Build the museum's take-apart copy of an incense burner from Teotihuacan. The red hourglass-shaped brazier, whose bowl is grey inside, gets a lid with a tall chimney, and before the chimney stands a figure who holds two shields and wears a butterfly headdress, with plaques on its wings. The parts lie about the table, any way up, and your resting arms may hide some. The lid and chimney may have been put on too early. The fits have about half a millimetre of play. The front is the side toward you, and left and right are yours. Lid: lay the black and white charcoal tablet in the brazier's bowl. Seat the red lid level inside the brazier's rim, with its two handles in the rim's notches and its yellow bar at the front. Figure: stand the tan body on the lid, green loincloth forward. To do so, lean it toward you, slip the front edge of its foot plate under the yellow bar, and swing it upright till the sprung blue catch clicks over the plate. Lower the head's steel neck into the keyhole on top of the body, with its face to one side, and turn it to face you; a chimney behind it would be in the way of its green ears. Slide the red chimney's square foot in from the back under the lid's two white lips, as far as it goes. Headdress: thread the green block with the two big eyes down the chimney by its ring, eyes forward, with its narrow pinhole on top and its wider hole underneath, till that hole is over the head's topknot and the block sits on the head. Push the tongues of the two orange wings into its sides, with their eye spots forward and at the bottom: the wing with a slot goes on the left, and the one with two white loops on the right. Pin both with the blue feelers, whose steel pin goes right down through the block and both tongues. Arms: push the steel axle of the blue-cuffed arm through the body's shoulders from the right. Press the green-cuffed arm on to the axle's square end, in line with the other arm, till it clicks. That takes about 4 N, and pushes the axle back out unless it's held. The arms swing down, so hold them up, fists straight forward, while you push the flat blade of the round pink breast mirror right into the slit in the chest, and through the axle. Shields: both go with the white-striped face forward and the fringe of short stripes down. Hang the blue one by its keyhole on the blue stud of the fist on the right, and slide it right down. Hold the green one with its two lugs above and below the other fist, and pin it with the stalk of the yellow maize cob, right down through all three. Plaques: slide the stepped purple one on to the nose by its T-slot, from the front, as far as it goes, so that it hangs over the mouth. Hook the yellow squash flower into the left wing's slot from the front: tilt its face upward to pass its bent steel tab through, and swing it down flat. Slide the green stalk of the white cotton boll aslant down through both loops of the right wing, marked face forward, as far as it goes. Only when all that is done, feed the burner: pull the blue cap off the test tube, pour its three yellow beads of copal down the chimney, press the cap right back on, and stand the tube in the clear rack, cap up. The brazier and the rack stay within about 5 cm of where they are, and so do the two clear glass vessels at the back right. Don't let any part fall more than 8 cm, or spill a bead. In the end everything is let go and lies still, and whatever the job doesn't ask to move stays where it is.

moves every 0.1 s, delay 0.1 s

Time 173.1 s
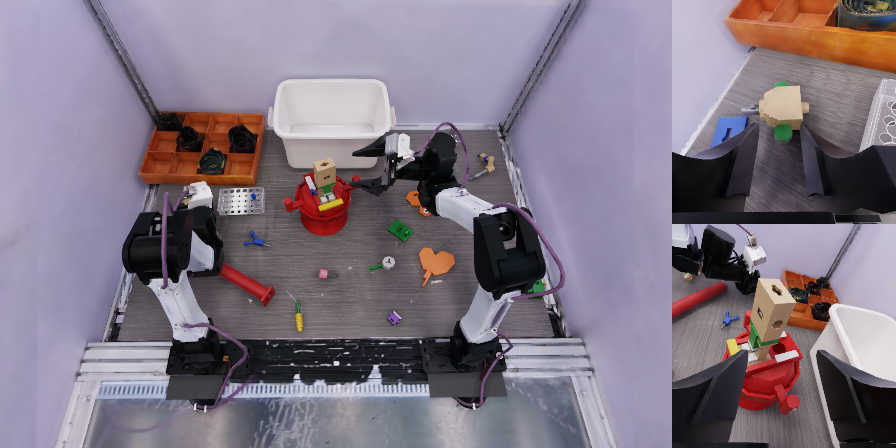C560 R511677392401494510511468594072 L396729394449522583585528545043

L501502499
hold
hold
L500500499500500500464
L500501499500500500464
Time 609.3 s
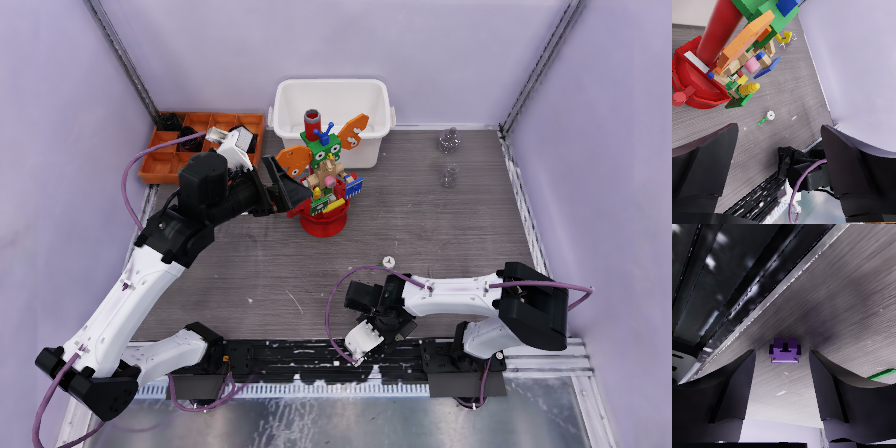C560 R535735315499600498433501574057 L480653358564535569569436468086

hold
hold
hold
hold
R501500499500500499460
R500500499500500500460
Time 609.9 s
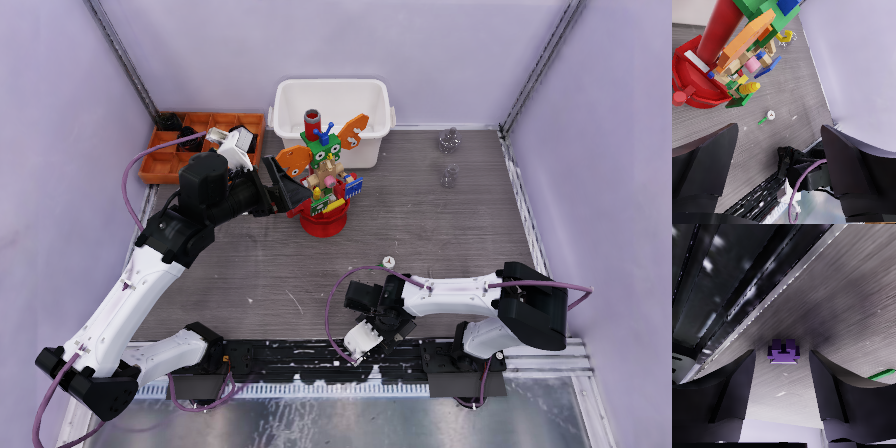C560 R535735315499600499434500575046 L480653358564535569569436468086

R500500500500500500471
R500499500500500500486
R500499500500500500486
R500499500500500500486
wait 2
R499492500
R499485500
R499474500
R498463501
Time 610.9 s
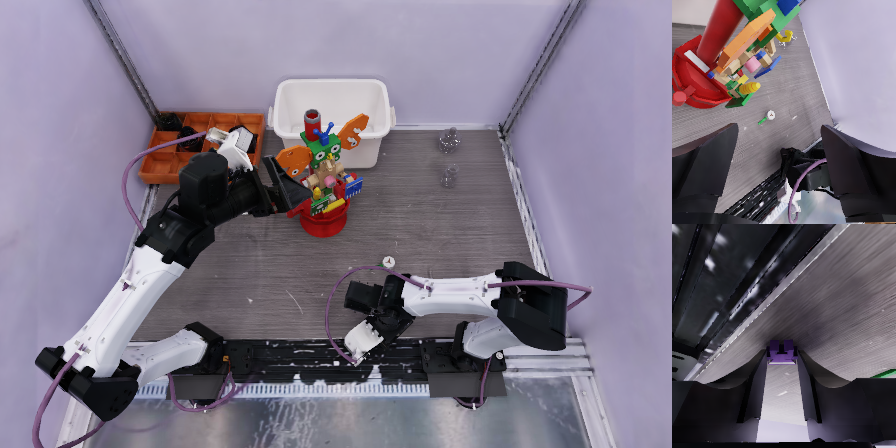C560 R536734315501600498434502575031 L480653358564535569569436468086

R496460501
R498464500
R502476499
R503485498
R502489499
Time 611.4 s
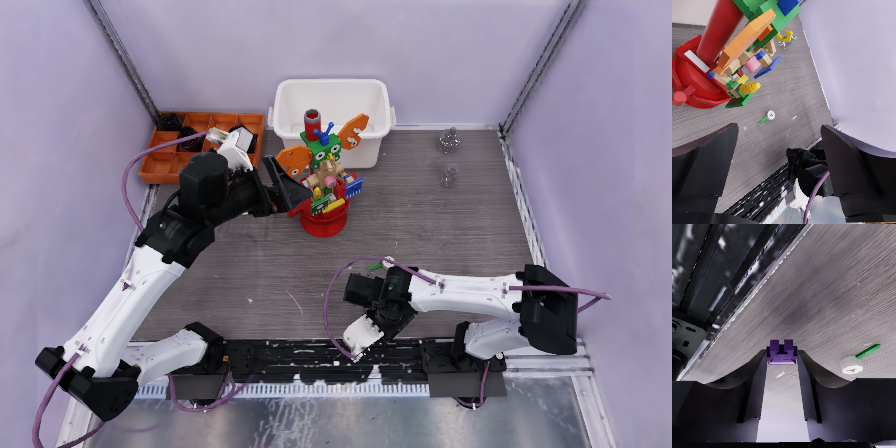C560 R535725315499600498434501575031 L480653358564535569569436468086

R499490500
R497491501
R496491501
R496492501
R498494501
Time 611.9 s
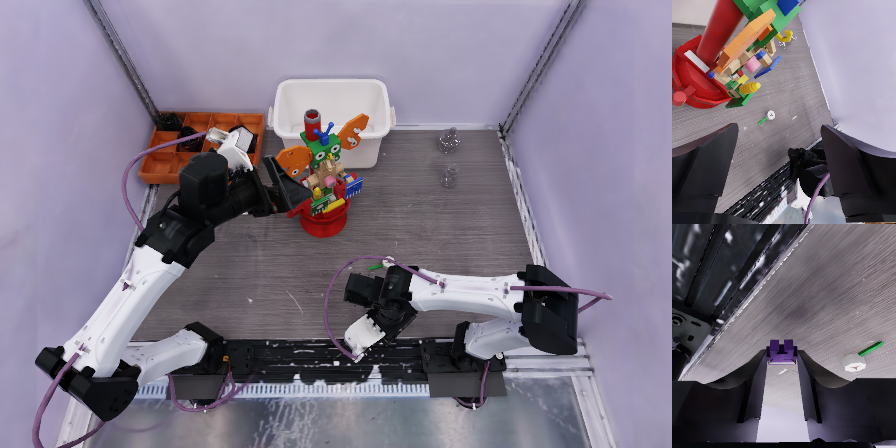C560 R535723315499600498434501575031 L480653358564535569569436468086

R499497500
hold
hold
hold
hold
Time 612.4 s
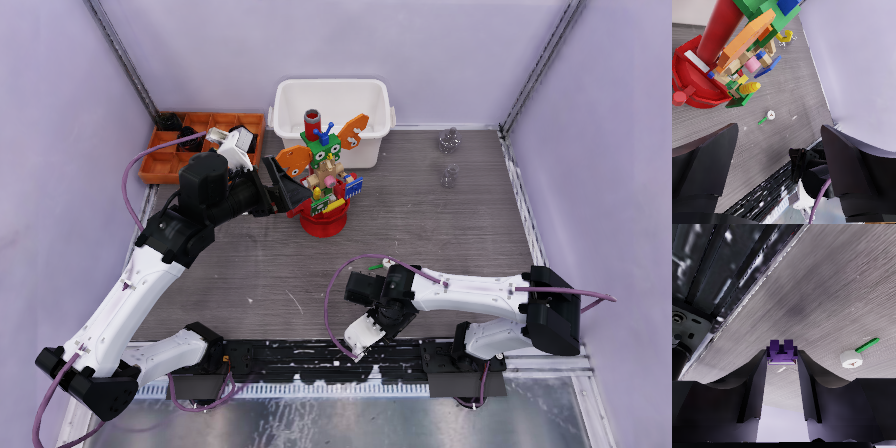C560 R535722315499600499434500575031 L480653358564535569569436468086

R486500510504507508490
R473499520509514515490
R458493534514524525490
R447487546518532533490
R446477557519537538490
R446469563519540541490
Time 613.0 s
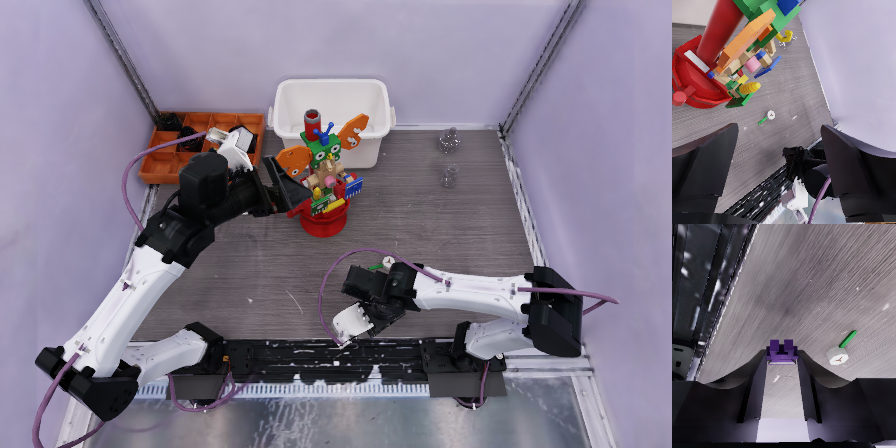C560 R525720322478597512455479587031 L480653358564535569569436468086

R450461565519540543490
R453454566518540545490
R459445567518540547490
R464439568517540549490
R472431567517539551490
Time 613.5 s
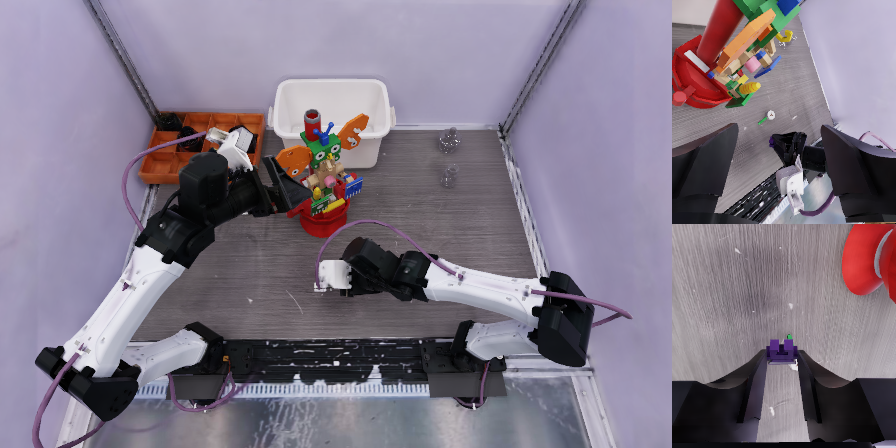C560 R512708341450575544512456589031 L480653358564535569569436468086

R478425566517538552490
R484419563516537554490
R489415561516536556490
R491414555516533558490
R493411550516531559490
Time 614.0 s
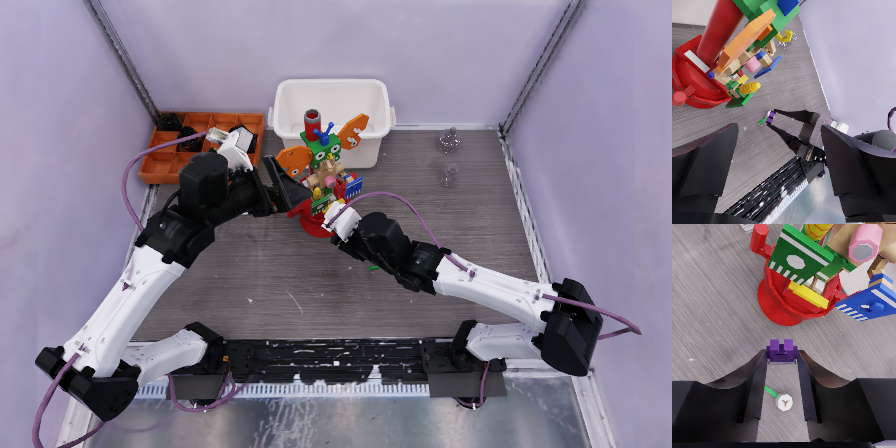C560 R506687359444536574567467567031 L480653358564535569569436468086

R494422540514525553490
R496435533511520545490
R496457533508515531490
R495471535506511520490
R497478533505509513490
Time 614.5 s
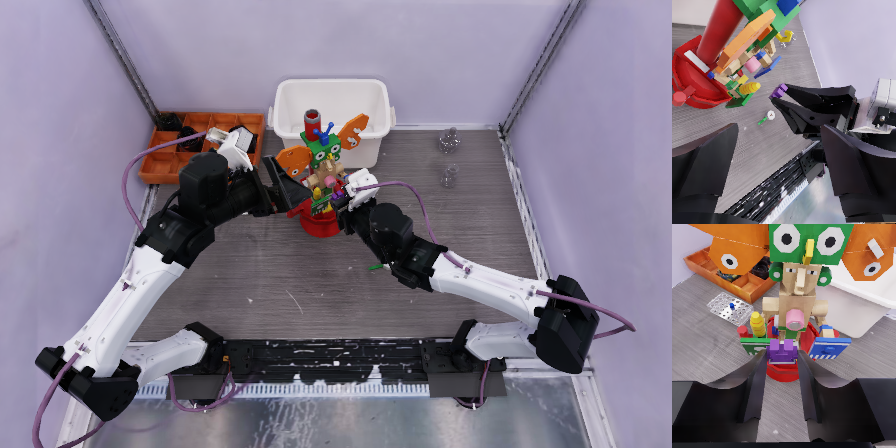C560 R502672369450507586586495550031 L480653358564535569569436468086

R499479529505508510490
R502480520506506509490
R503480515506505508490
R505482512506505508490
R505483511505505507490
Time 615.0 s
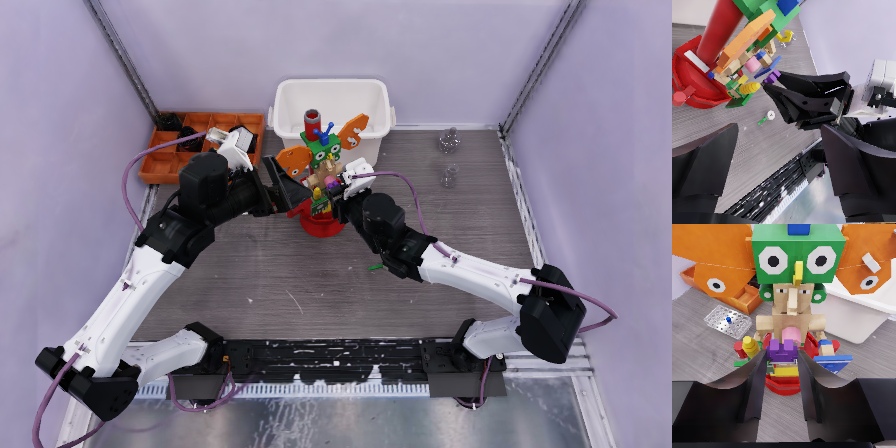C560 R500671373452506588588497548031 L480653358564535569569436468086

R505483511505505507490
R505484511505505506490
R505485511505504506490
R503486508504503505490
R501489504503502504490
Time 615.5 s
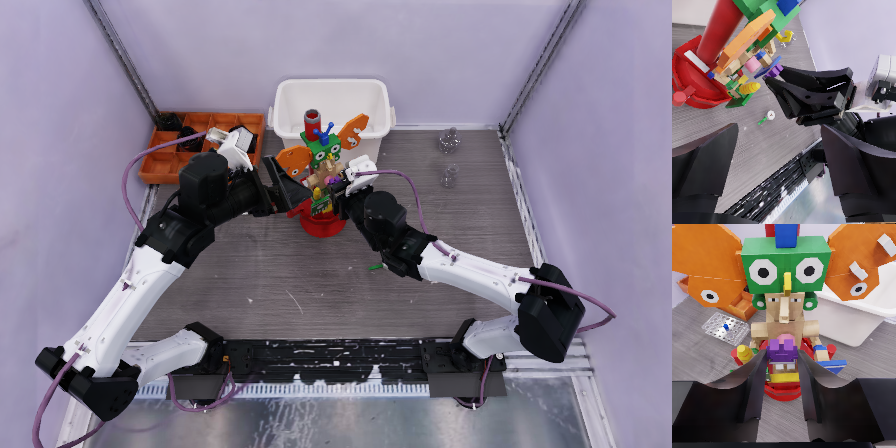C560 R501669376455502589589499545031 L480653358564535569569436468086

R499493501502501502490
R499497500
R498501499
R498503498
R499503498
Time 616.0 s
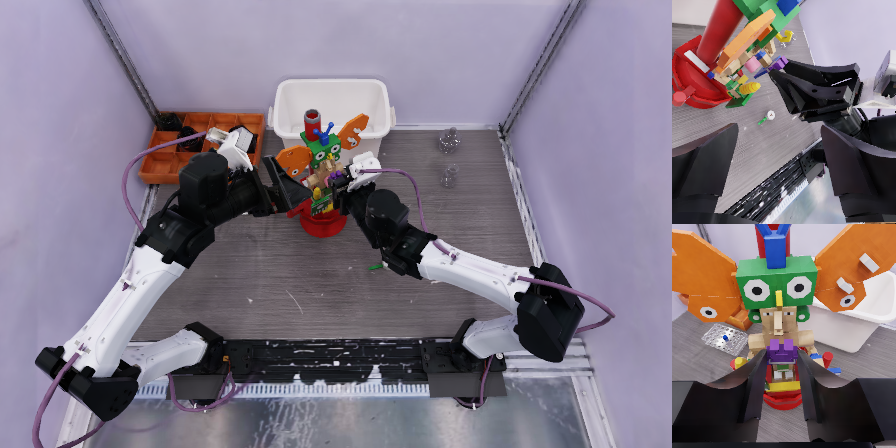C560 R502667377457499590590500543031 L480653358564535569569436468086

R500502499
R500502499
R500502499
R500502499
R500502500
R500502499
R497502500
R494502501500500500490
R495501502
R495501503
R497499503
R497496503
R498497502
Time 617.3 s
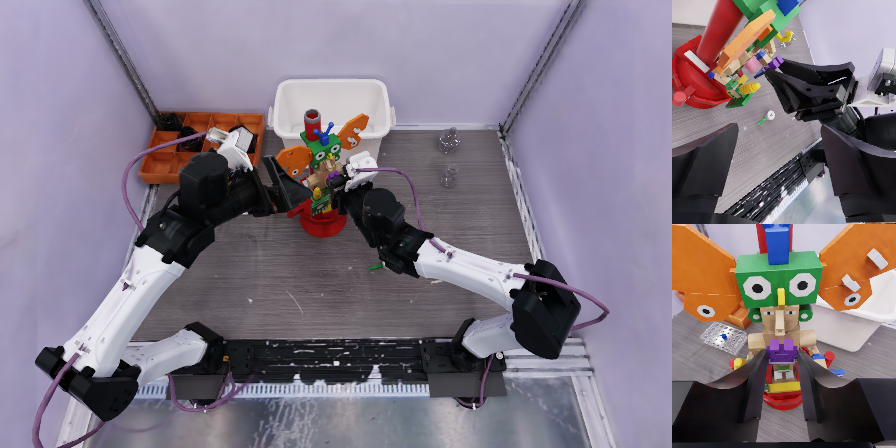C560 R501668377457500590590500543031 L480653358564535569569436468086

R498497501
R499497501
R499497501
R499497501
R498497500
R498497500
R499497501
R500497501
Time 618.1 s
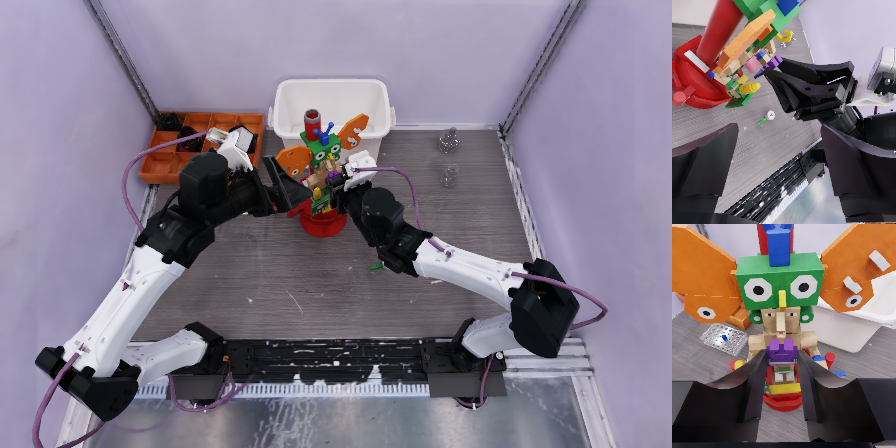C560 R500668378457499590590500543031 L480653358564535569569436468086

hold
hold
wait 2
R499500501
R499500502
R498500503
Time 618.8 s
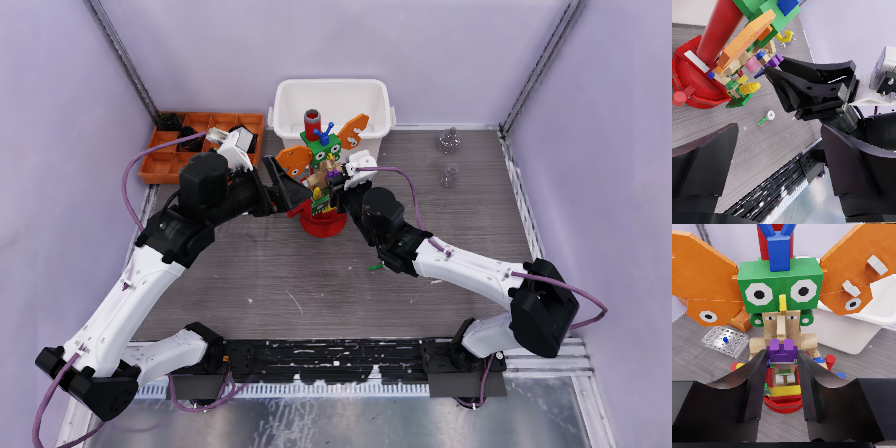C560 R500667378457498590590501543031 L480653358564535569569436468086

R498501503
R498502501
hold
hold
hold
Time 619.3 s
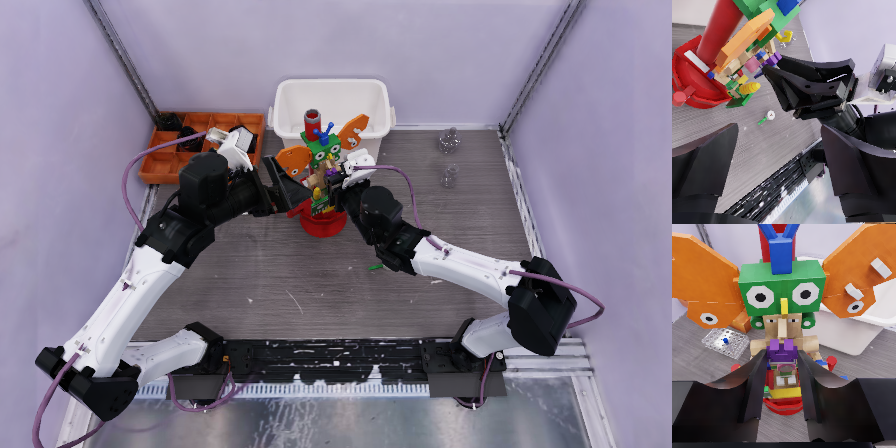C560 R499667379457498590590501543031 L480653358564535569569436468086

R500501501
R499501502
R498501503
R498500503
R499500503
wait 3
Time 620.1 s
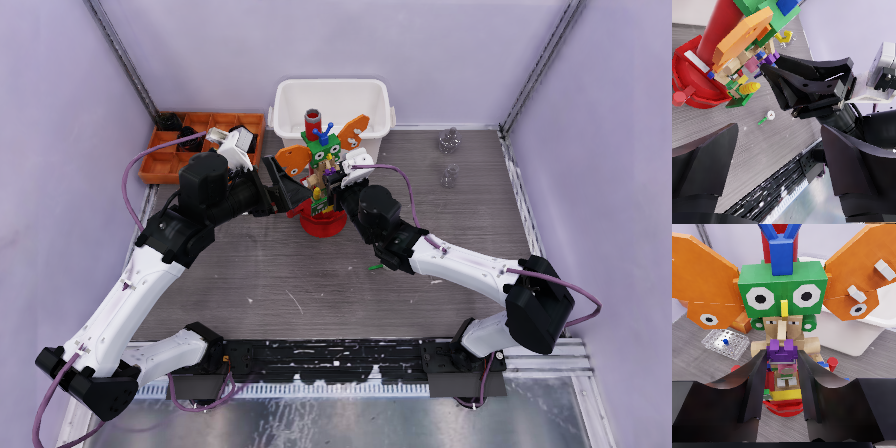C560 R499667379457498590590501543031 L480653358564535569569436468086

hold
hold
hold
hold
hold
hold
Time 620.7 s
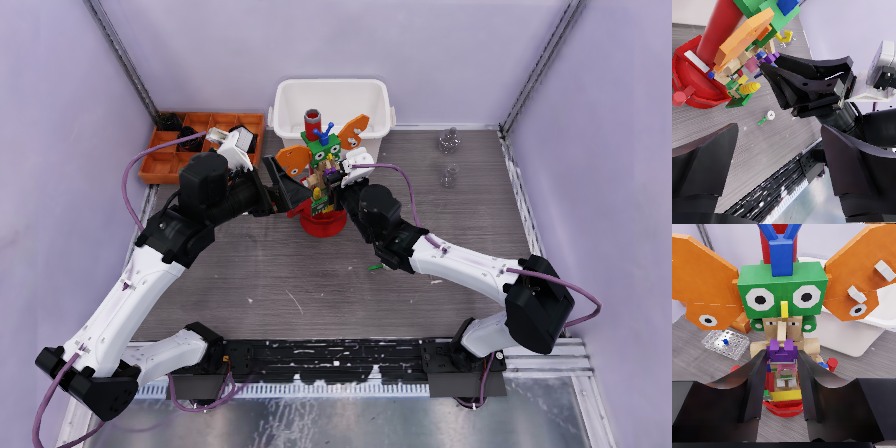C560 R499667380457498590590501543031 L480653358564535569569436468086

R500500501
R500500502
R500500503500499499490
R501500503
R500500503500498498490
R500500503500497498490
R499500504500496498490
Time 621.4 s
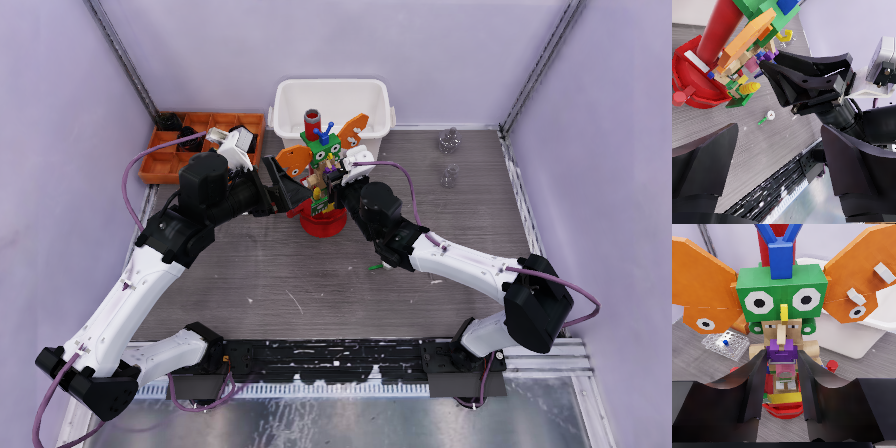C560 R499667381455499589589501545031 L480653358564535569569436468086

R499500504500496499490
R499500504500497499490
R498500503
R498500504
R498500504
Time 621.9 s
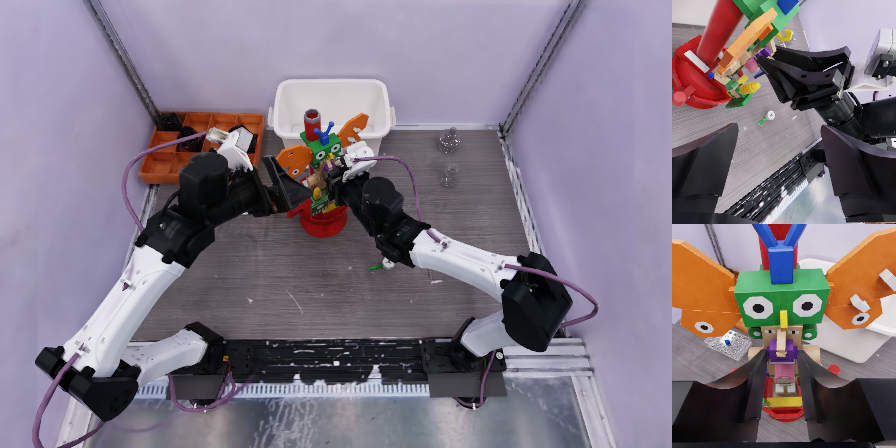C560 R498667383452499588588501548031 L480653358564535569569436468086

R499500503
hold
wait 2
R499500502
R498500502
R498500502
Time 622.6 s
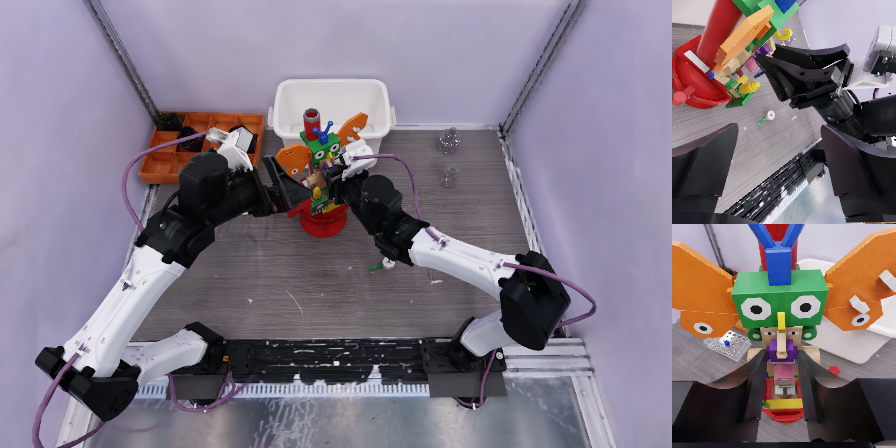C560 R498667383452499588588501548031 L480653358564535569569436468086

R499500502
R499500502
R499500502
R499500502
R499500502
R499500502
R499500502
R499500502
R499500502
R499500502
R499500502
R499500502
R499500500 L491505507501496502484
R499500499 L482511515502491504484
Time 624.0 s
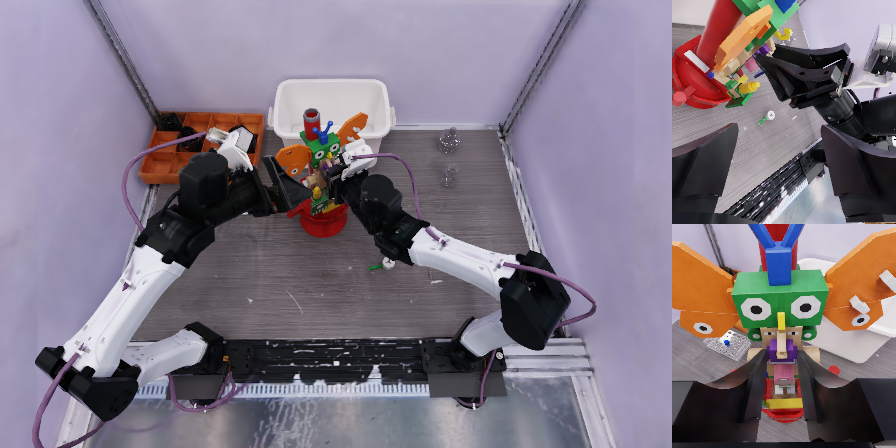C560 R498667383452499588588501548031 L480653358564535569569436468084

R499500499500500500528 L465525525501485508488
R499500499500500500528 L451536531500479511500
R499500499500500500524 L438543531499476514500
L434544527499475515500
R504502493 L430544520499475515500
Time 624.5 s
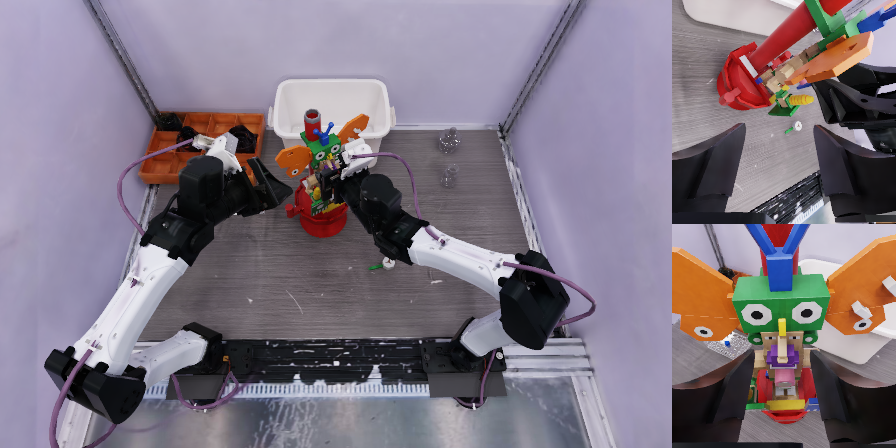C560 R498666383452499588588501548058 L466666367545543578580442487070

R508503488499501499500 L428544516498475516500
R514502479499502500500 L426544509497476516500
R521501469499502502500 L426543505496476516500
R516502459497501512500 L426543497495477516500
R504502452495499522500 L426543491493477517500
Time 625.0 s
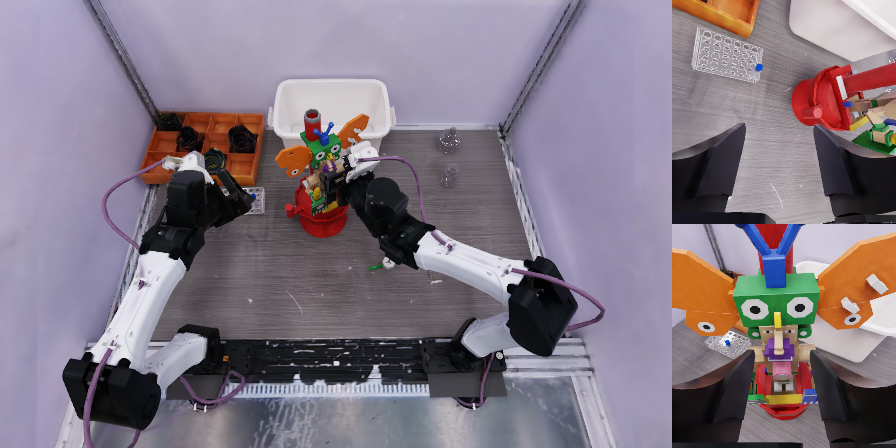C560 R501664378453497588588502547058 L437687372506556583588458522070

R486518444490495530500 L427543483492477517500
R476532439485492534500 L428543478491477517500
R476540433481490537500 L430543470490477516500
R480538429479489540500 L431542465489477516500
R490532427476489542500 L435541458488477515500
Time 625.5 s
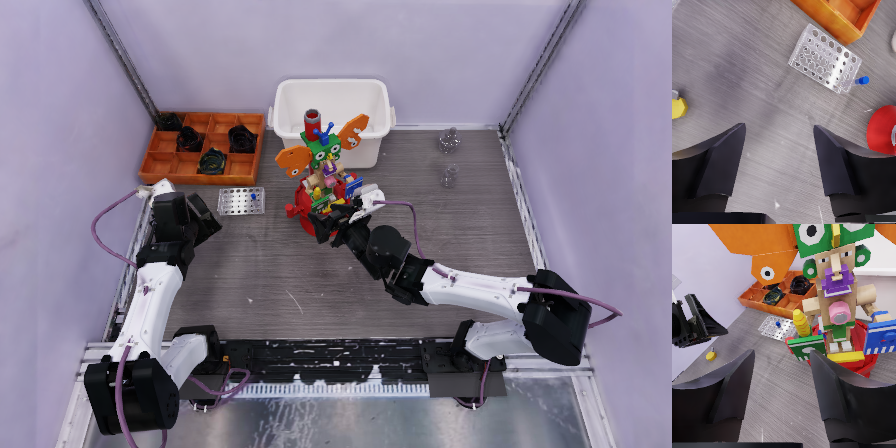C560 R492675357444493582577534555058 L413705365476564573583475550070

R498528426474489544500 L438540454486478515500
R509531428473488538500 L446534462491481513500
R516534430473488533500 L451528473495485511500
R519533445479490521500 L464528482495490507500
R519529459484492512500 L474529487492493504500
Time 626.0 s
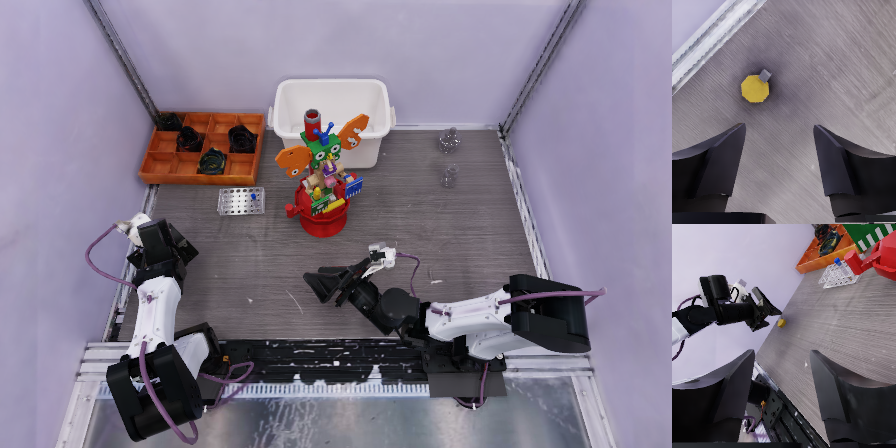C560 R489692324430492571542576550058 L391721350449568553567493574070

R515518479490497507500 L486521493492497502500
R512513491494500504500 L492512495495499502500
R510509497496501502500 L495503496498500503500
R509511498 L495501496499499503500
R509513498498501498500 L496502494498499502500
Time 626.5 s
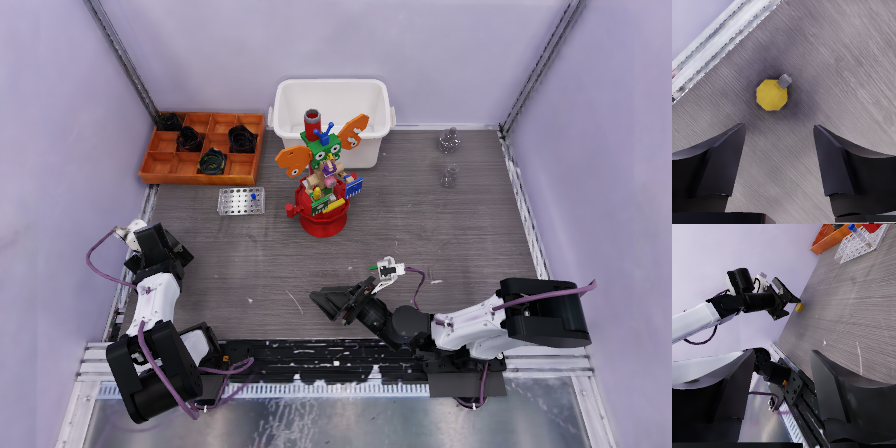C560 R491693320428491569533582546058 L388726350448570549566496575070

R509514498498501497500 L496502493497499502500
R507512498499501497500 L497502494497499502500
R504506498 L498502495
R502502499 L499501496
L500501498
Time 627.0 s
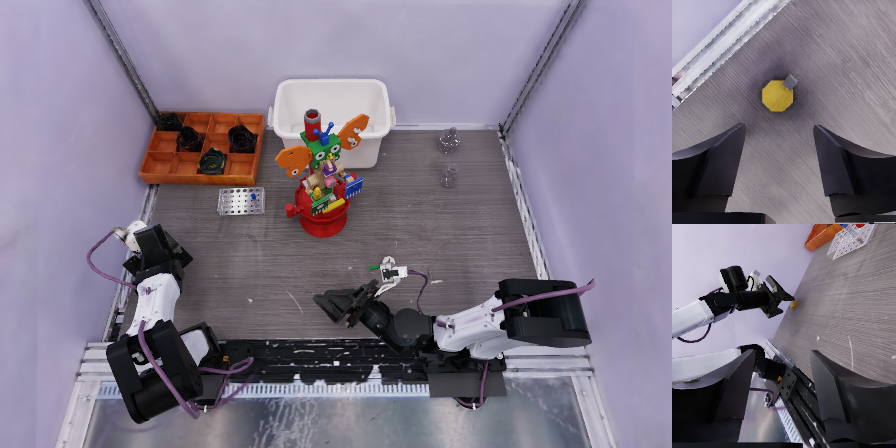C560 R493696319429493570536582544058 L387727349446570547566499576070

hold
hold
hold
hold
hold
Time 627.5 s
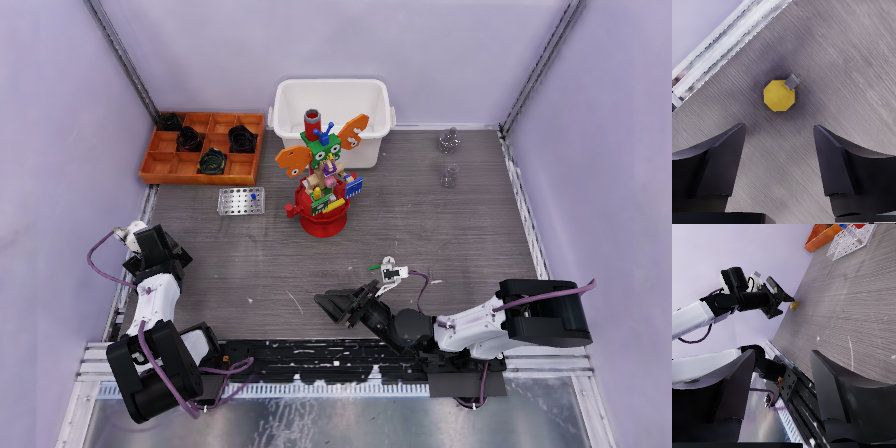C560 R493696319429493570535582544058 L387727349446570547566500576070

hold
hold
L495505504501500500490
L490510507502499501490
L491510508502500501493
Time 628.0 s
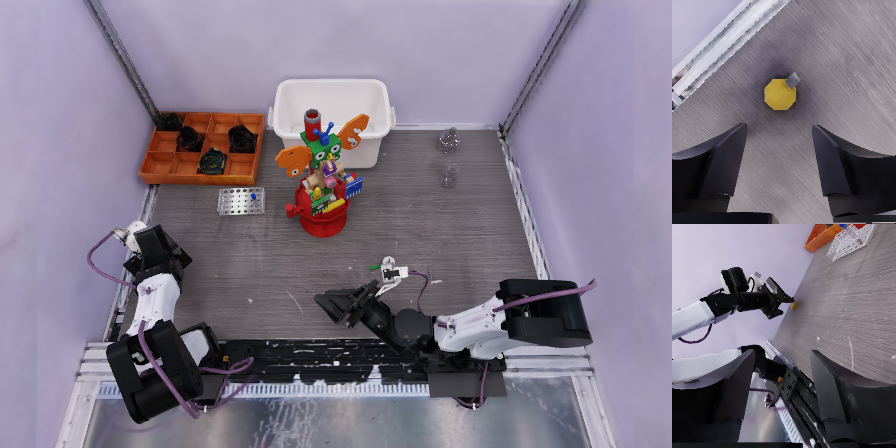C560 R493696319429493570535582544058 L386728348446570546565500576061

L491511511
L490507514504501501500
L489507516504501501500
L493506514504501501500
L495505513504502501500
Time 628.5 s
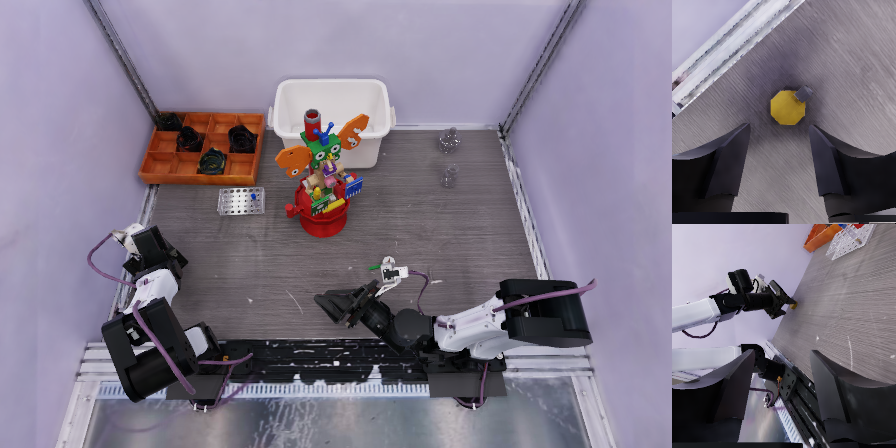C560 R493696319429493570536582544058 L383732350445571544563502577061

L495504513504502501500
L495505512503502500500
L496505511503502500500
L496504511503502500500
L495504512503502500500
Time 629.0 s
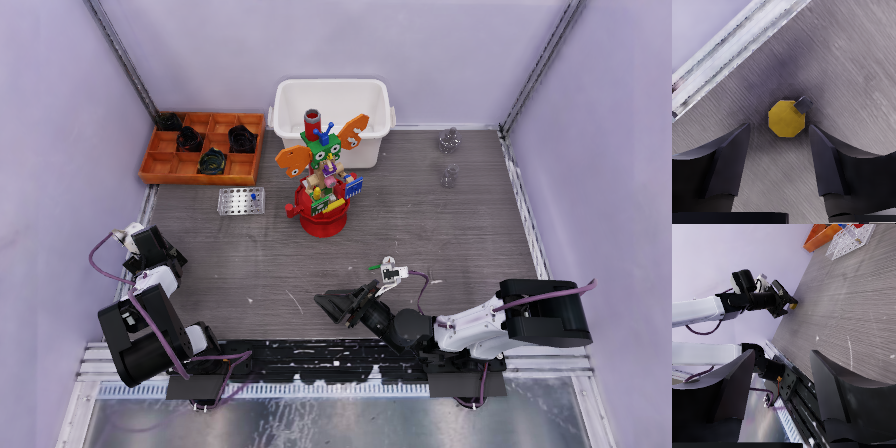C560 R493696319429493570536582544058 L381734352444570545563501577061

L496503510503502500500
L498501509503502500500
L499498509503503500500
L500499507503503499500
L500500507502502499500
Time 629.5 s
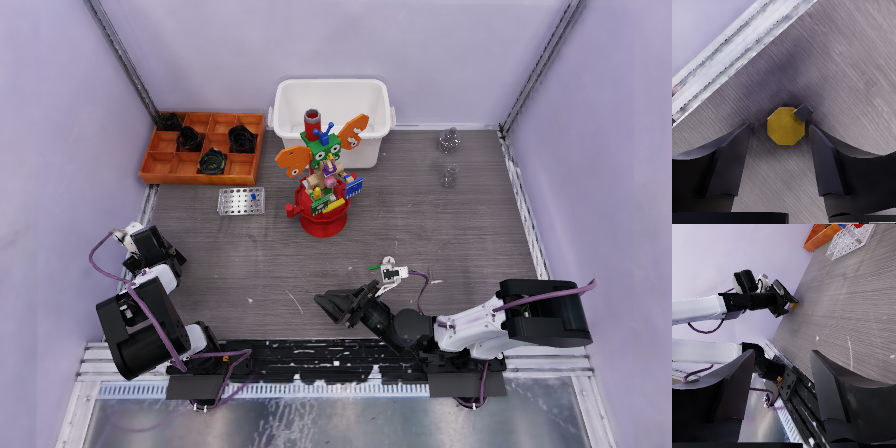C560 R493696319429493570536582544058 L380735352444570545564501577061

L500500507502502499500
L500500507
L500499506
L500498504
L500498502
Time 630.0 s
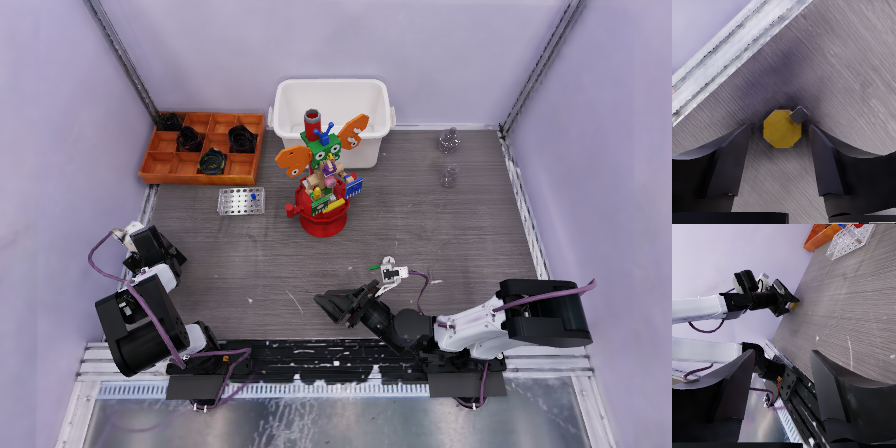C560 R493696319429493570536582544058 L380736354445569547565500576061

L499498502
L499498501
L499498501
L499498501
L499498501
L499498501
L499498501
L499498501
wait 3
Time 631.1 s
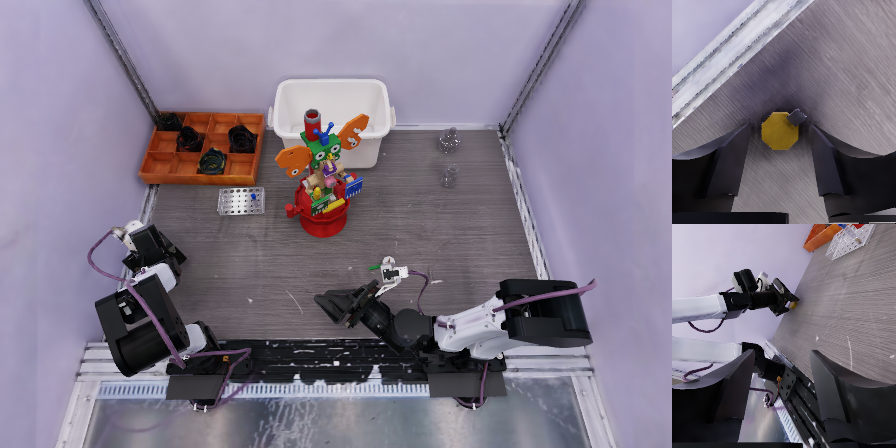C560 R493696319429493570536582544058 L380735355445569548565499576061

hold
L500501499500500500460
L500501499500500500460
L500500499500500500471
L500501499500500500485
L500501499500500500485
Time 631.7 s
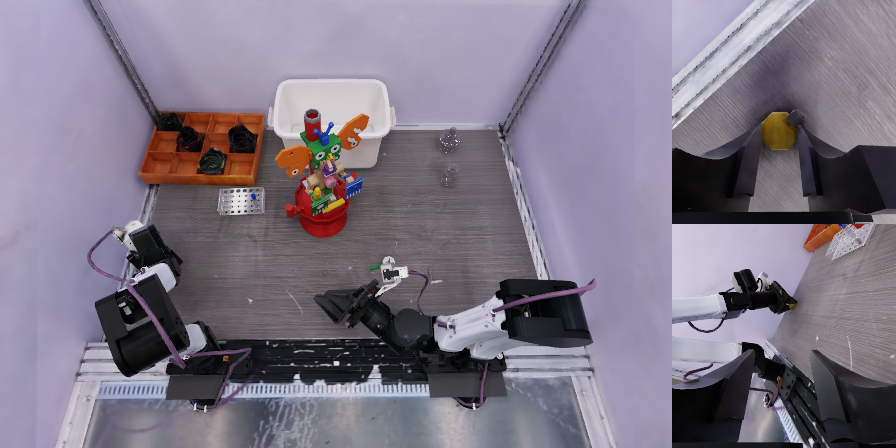C560 R493696319429493570536582544058 L380735354445569547565499576036

L500500500500500500485
L501500500
hold
L501493500
L501486500
L501475499
L500465501
L500465501
L502472499
L503487496
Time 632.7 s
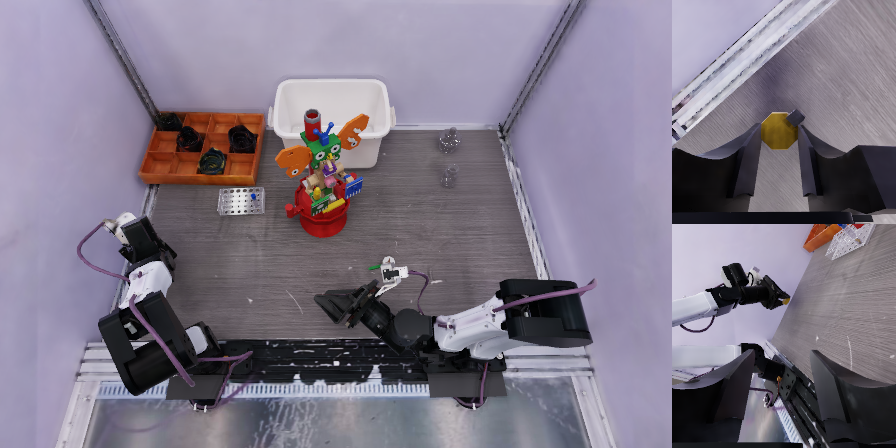C560 R493696319429493570536582544058 L379724355444567549565498576036

L504496495497500499490
L503499496
L502497499
L500496500
L500495501
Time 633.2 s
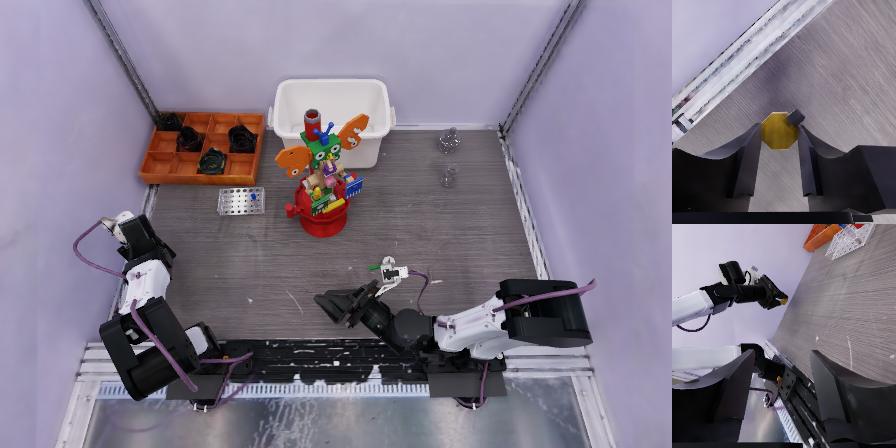C560 R493696319429493570536582544058 L380724354446570547565500576036

L499495501
L499495501
L498496501
L499498501
hold
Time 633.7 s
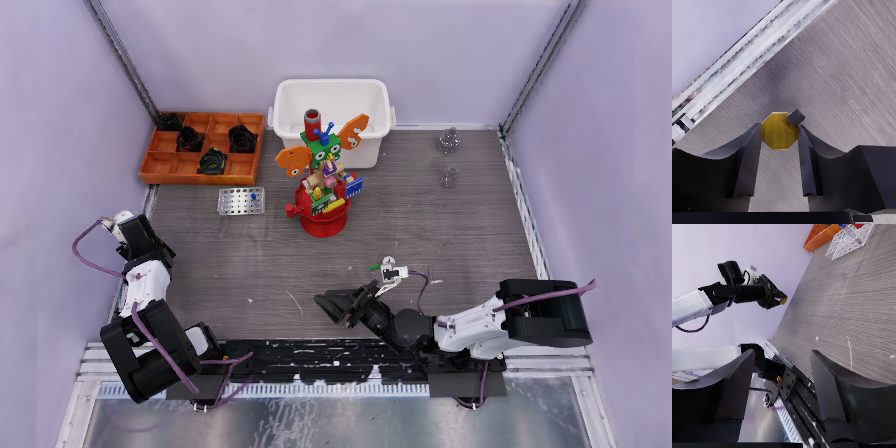C560 R493696319429493570536582544058 L380723354445569547565500576036

hold
hold
hold
R491496503502498500512 L518505507503503490490
R481492506504496499512 L536509513506507480490
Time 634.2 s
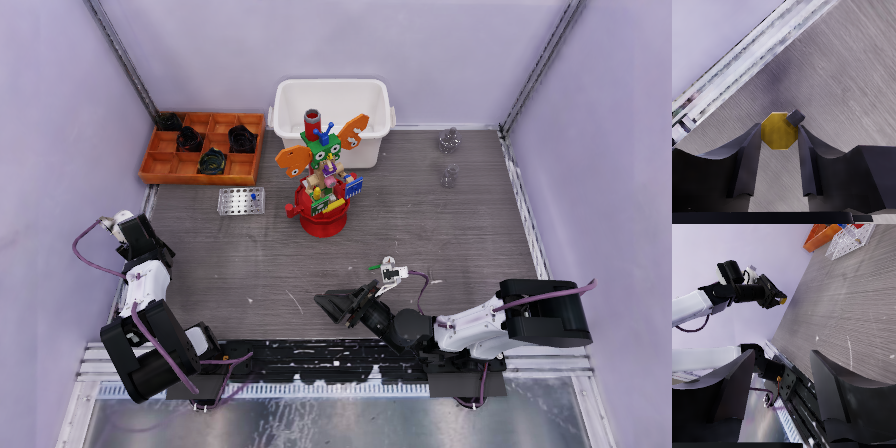C560 R493696319429493570536582544061 L380723354445569547564500576036

R467488520505498499509 L561510519508511468490
R455481532506500501500 L579510521509513459490
R458480535505502502500 L592505517507514453490
R467483530504502503500 L598501511504514450490
R481485517503500503500 L600494501500513447490
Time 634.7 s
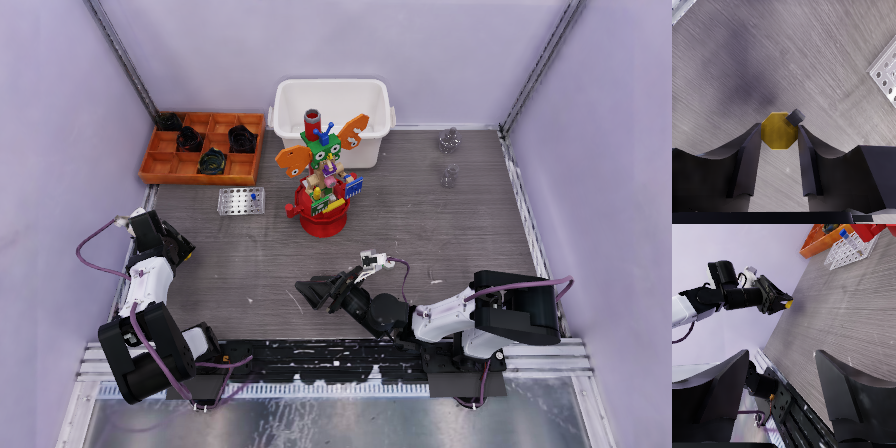C560 R482696329430494572541578547070 L404724361482578559568467565036

R488486509503499504500 L601488494496513445490
R492487504502498504500 L599481485491512444490
R493487503502499504500 L598474479488512443490
R493488504501499504500 L594466471482511442490
R493488504501500504500 L590458465478511442490
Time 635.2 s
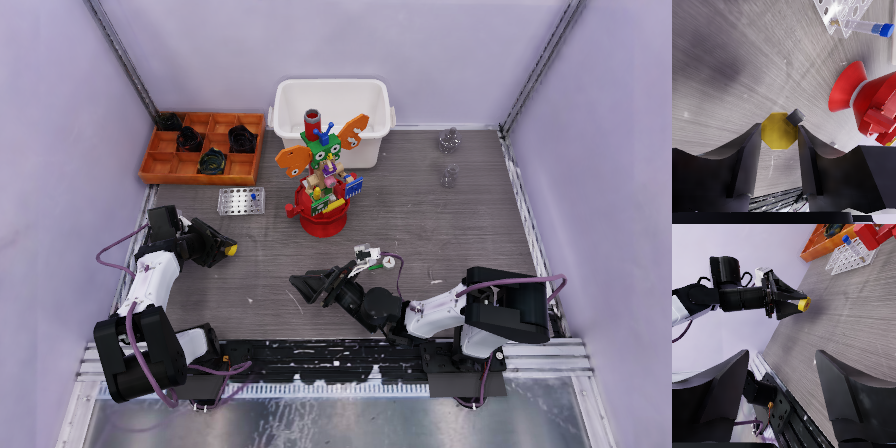C560 R481695330430493571541578548070 L437717358536576554548435559036

R494489504501500504500 L581449460473511442490
R496492502 L575443456469512442490
R498496501 L562443457468512448490
L551445460469513454490
L536456469475510465490
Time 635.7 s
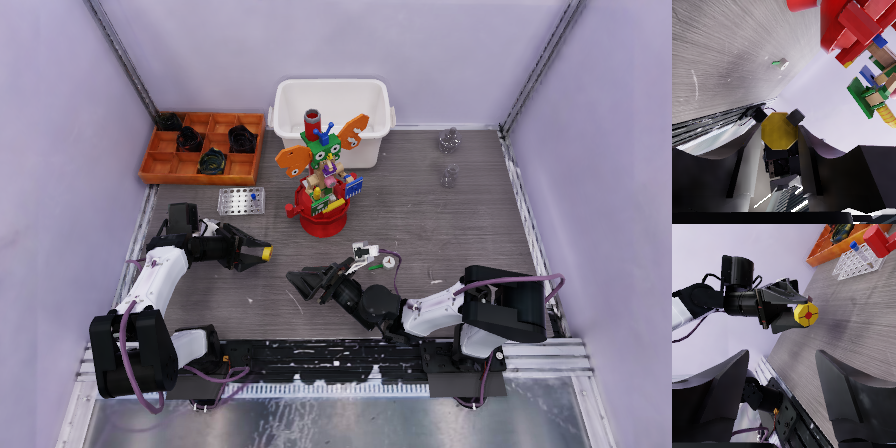C560 R479692331430490571538579549070 L462700346579555528520434573036

L524467477481508474490
L514478484486505482490
L508485488490504487490
L505489491492503490490
L504490492493503491490
